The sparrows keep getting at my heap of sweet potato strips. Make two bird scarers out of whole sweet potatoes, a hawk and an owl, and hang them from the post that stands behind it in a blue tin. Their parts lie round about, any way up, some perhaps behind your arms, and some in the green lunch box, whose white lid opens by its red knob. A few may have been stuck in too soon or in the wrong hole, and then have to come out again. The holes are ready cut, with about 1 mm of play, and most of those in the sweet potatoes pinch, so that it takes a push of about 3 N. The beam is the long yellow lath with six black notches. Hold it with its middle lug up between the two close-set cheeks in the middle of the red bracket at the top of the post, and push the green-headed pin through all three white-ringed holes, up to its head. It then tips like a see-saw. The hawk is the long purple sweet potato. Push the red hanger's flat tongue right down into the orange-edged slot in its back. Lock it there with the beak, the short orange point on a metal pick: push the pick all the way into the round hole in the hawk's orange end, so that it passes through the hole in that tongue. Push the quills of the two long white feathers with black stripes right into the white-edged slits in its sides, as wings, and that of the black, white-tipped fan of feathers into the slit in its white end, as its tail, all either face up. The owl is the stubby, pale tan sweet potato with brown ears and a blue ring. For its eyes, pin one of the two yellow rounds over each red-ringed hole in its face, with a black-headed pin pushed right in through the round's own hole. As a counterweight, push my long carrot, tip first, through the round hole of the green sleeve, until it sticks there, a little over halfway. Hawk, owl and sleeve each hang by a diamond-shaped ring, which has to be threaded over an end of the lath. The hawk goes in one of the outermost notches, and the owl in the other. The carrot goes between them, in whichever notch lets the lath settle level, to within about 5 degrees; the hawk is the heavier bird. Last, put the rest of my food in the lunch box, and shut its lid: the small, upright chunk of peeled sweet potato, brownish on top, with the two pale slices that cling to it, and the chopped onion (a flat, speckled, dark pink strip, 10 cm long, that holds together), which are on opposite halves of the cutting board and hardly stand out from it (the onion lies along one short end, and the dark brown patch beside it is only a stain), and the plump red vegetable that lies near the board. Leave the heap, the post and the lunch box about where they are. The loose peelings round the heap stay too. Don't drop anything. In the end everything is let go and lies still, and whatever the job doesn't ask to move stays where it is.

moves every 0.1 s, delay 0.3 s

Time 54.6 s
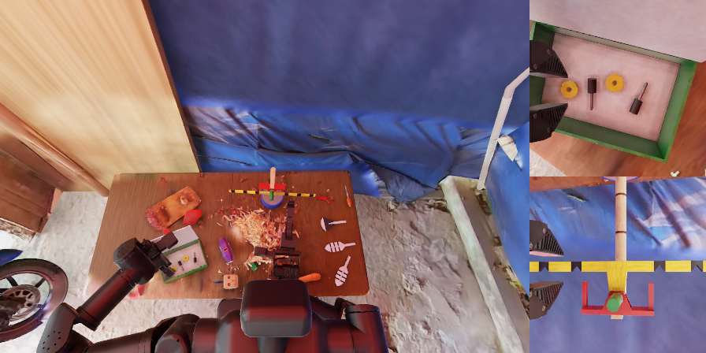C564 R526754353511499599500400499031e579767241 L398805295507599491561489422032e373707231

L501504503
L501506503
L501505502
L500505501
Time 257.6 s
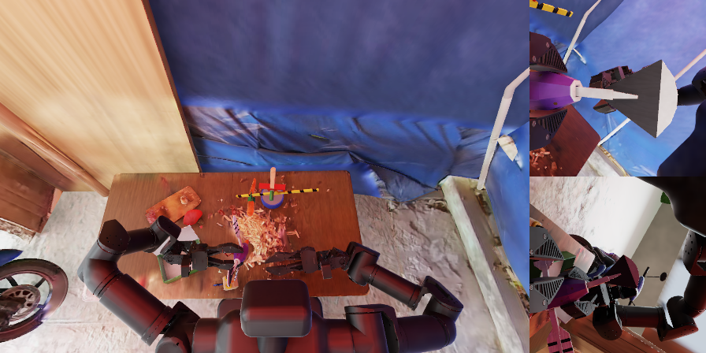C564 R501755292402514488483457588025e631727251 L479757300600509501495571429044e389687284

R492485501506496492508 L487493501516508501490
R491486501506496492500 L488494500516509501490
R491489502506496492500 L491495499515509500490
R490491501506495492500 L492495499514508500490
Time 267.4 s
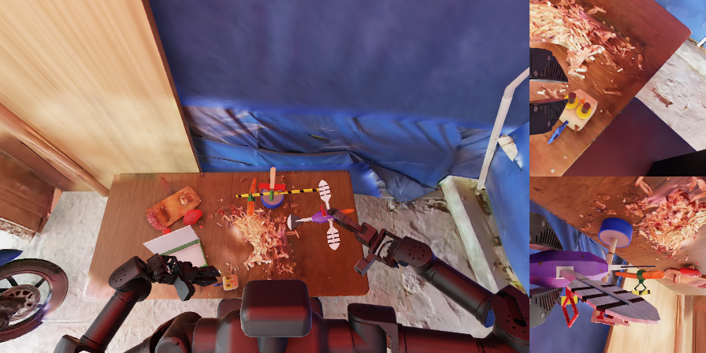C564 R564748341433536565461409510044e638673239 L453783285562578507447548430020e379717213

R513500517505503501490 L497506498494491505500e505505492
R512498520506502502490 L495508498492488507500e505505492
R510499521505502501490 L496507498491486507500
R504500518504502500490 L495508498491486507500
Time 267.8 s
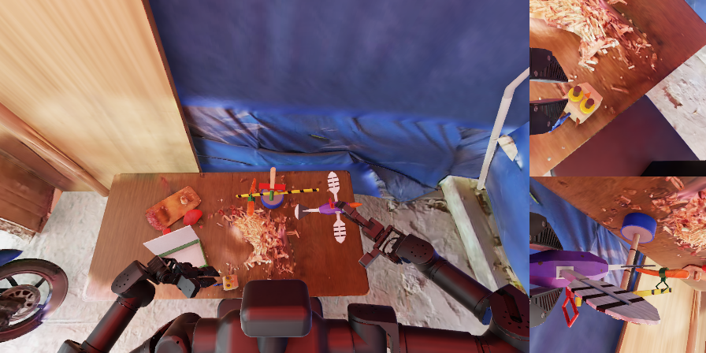C564 R571747348436528571463407503044e638676241 L451785285554584508454537419020e380717210

R497500515 L495509496491486507500
R495501514 L496509496491486507500
R490501515 L497508496491488506500
R488501514 L498506497493490505500
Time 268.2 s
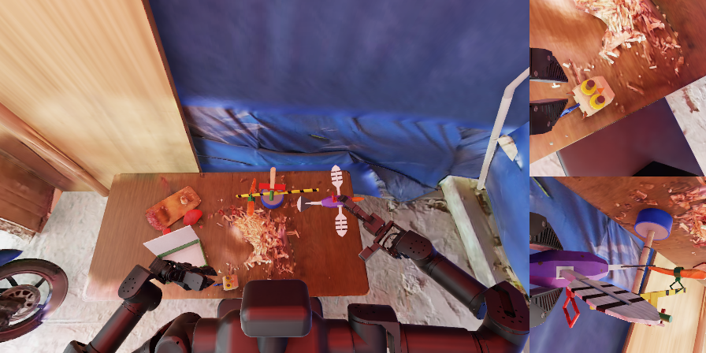C564 R574748355437523574463407498044e639682243 L448789285543590507469522408020e381718208

R487501512 L498504498495492505500
R493500509 L499502498497495503500
R493499506 L500502499497496502500
R494500504 L499503499497496502500
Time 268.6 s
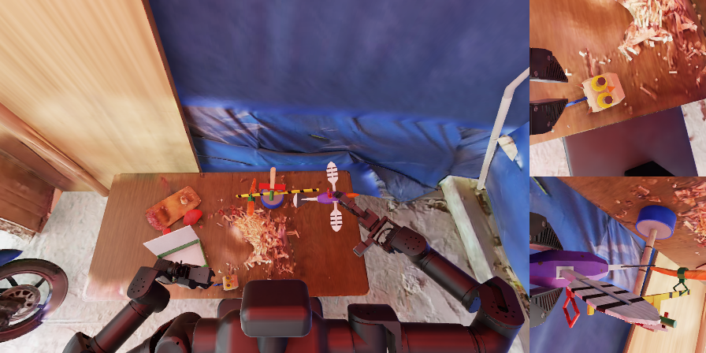C564 R570749360437523574463407498044e640687246 L446792284534594503484509402020e380718212

R492500502 L499503499497496502500
R493500502 L499503500497496502500
R493500502 L499502500498496502500
R493500502 L499502500498496502500
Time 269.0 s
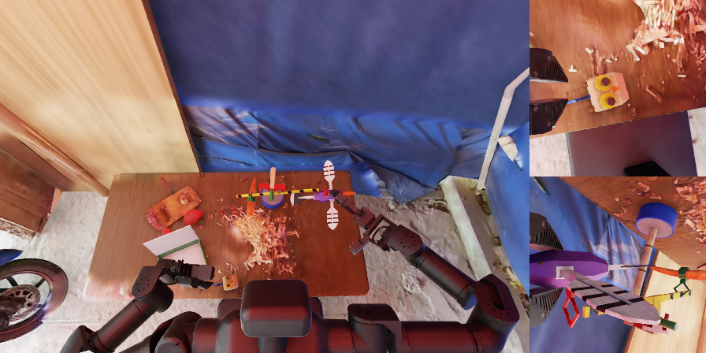C564 R567750362437523574463407498044e640690248 L445793284530595501490504401020e378717215

R495500502 L500502499498497502500
R497500501
R500499501
hold
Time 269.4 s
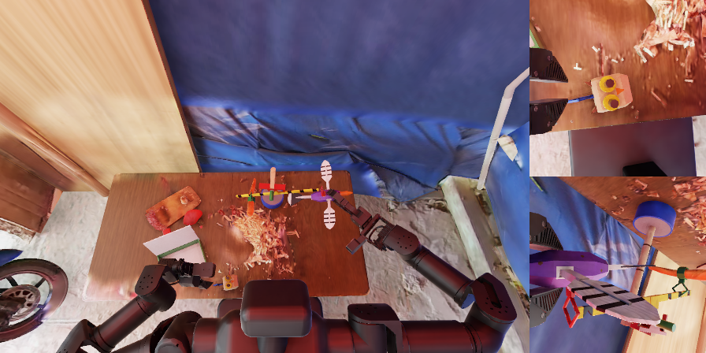C564 R565751362437523574463407498044e640692249 L444794283527596500496501400020e377717219

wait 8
R497499501498502504490
R493499501496503507490
R489502499497502505490
R489505499
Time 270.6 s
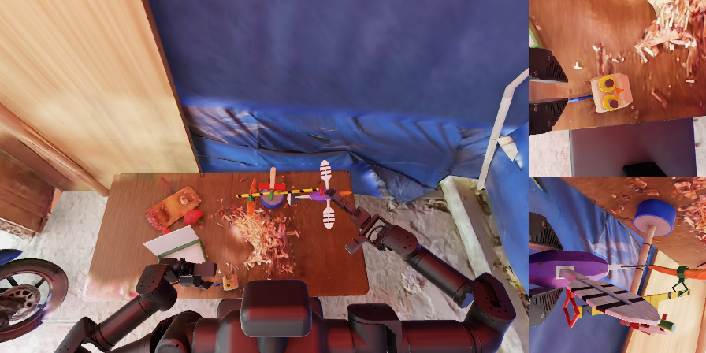C564 R564750363438522575464407498044e639692249 L444794283526597499497500400020e377717220

R490506499
R493504498
R494504498
R494504499
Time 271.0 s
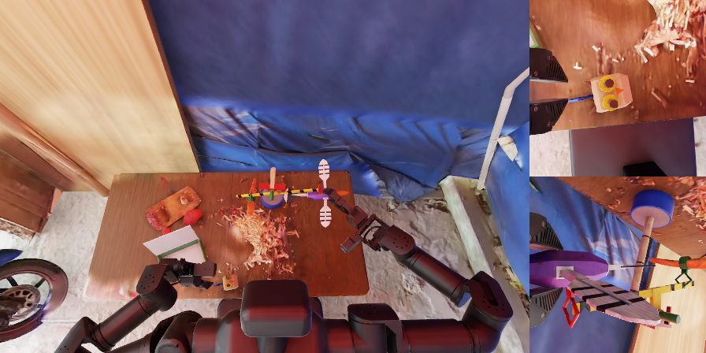C564 R561750363439521576469405501044e639694250 L444794283526597499497500400020e377717220

R492505499
R491505498
R494504498
R497503498
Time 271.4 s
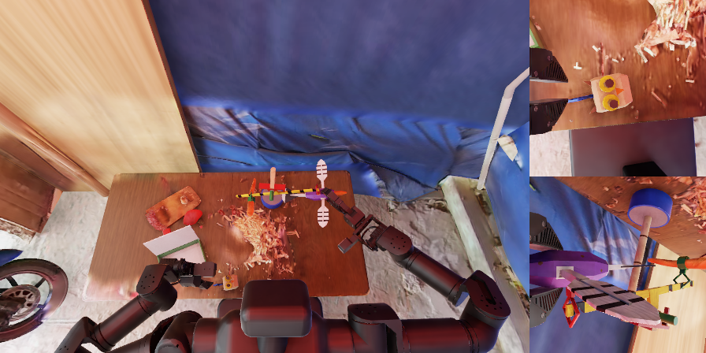C564 R559751363439521576469405501044e639695250 L444794283526597499497500400020e377717220

R499502499
R499502499
R499502499
R499502499
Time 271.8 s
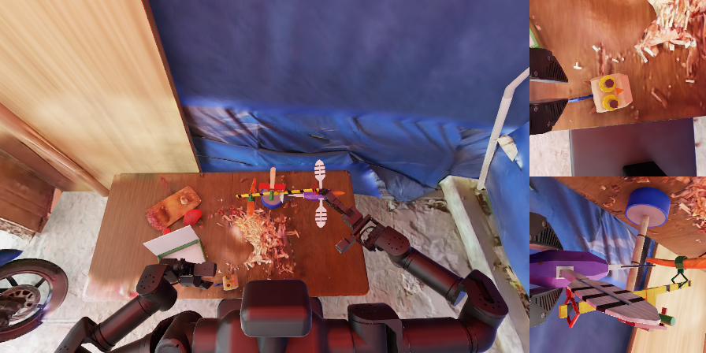C564 R558752363439521576469405501044e639696251 L444794283526597499497500400020e377717220

R499502499
R499502499
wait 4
R498506500500500505490
R496512500499499511490
R495519499498499512490
R497519501499500510490
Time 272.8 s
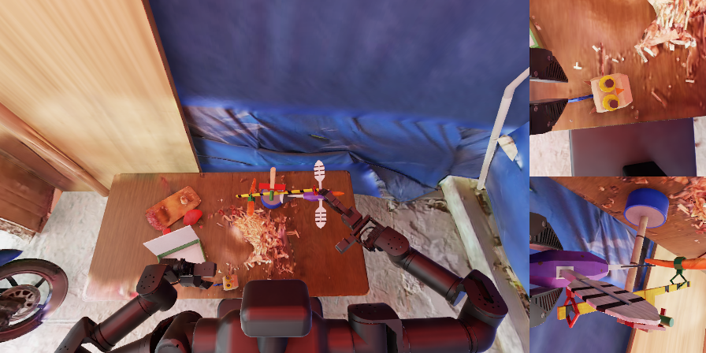C564 R557752363438520576471404501044e639698251 L444794283526597499497500400020e377717220

R496519500500501509490
R496519500500500509490
R495520499499500508490
R496519501499500507490
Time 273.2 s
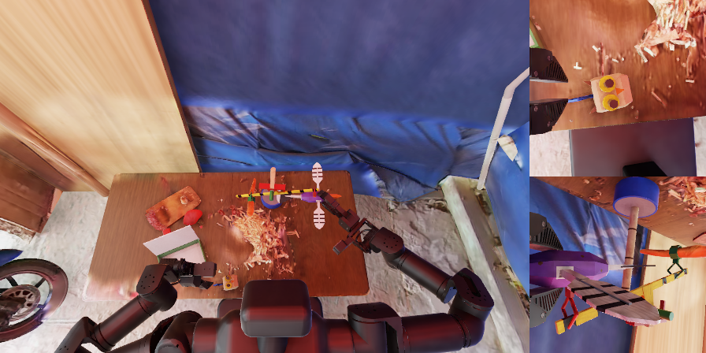C564 R555758363435510575485401501044e637706254 L444794283526597499497500400020e377717220

R495518500500500507490
R496518500500500506490
R496519499499500504490
R496519500
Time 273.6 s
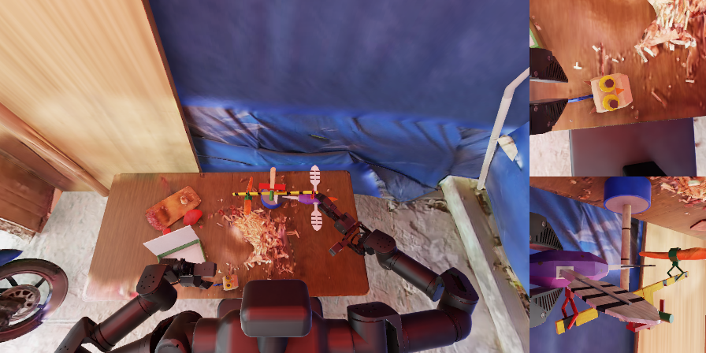C564 R553764363434502575497400500044e635714257 L444794283526597499497500400020e377717220

R495518500
R494517500
R494517500
R494517500
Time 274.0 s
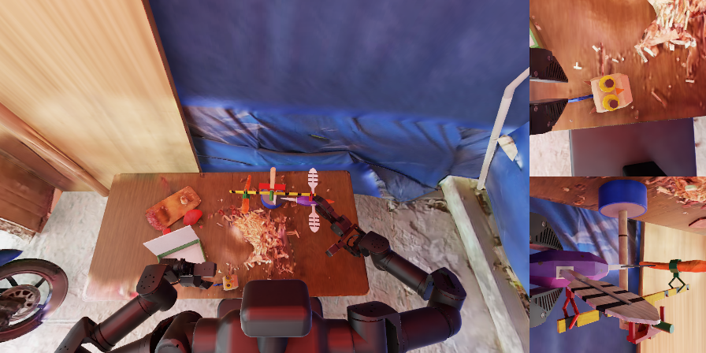C564 R552771364434499575501400500044e632721258 L444794283526597499497500400020e377717220

R493516500
R494513500500499500490
R495510500
R498505501
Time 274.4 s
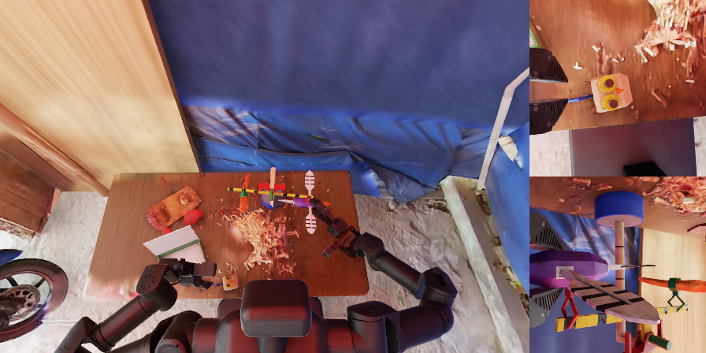C564 R549778364434499575501400500044e629726260 L444794283526597499497500400020e377717220

R498504500
R497505500
R496506500
R496506500
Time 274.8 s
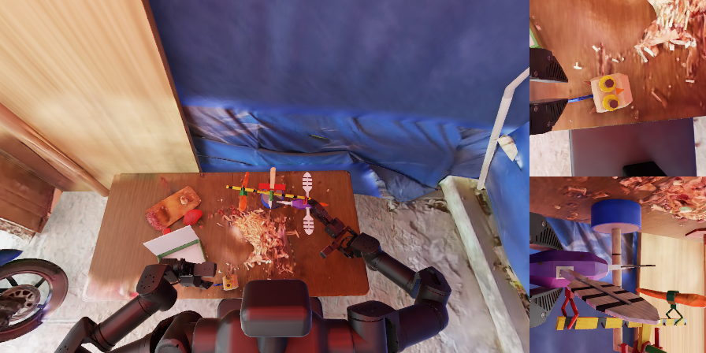C564 R548781364433499575501400500044e627729261 L444794283526597499497500400020e377717220

R497506500
R498504500
hold
hold
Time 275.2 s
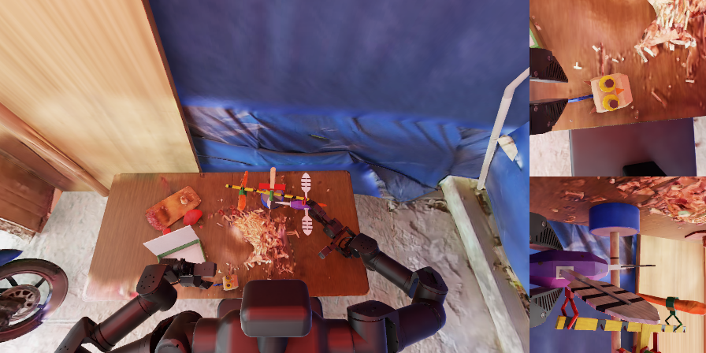C564 R546784364433499575501400500044e626730261 L444794283526597499497500400020e377717220

hold
hold
R500500500500500500518
R500500500500500500518
R500500500500500500517
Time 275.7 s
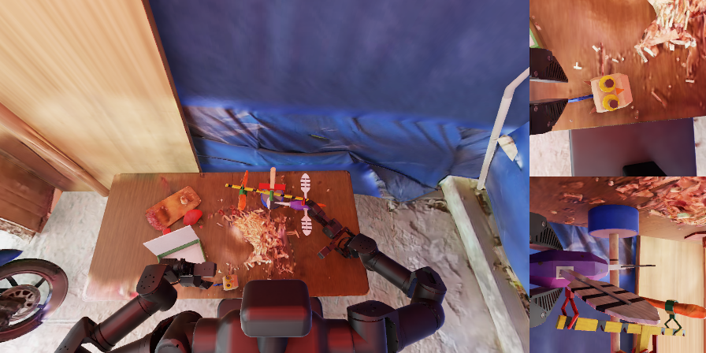C564 R546784364433499575501400500044e625731262 L444794283526597499497500400020e377717220

R500500500500500500508
hold
hold
hold
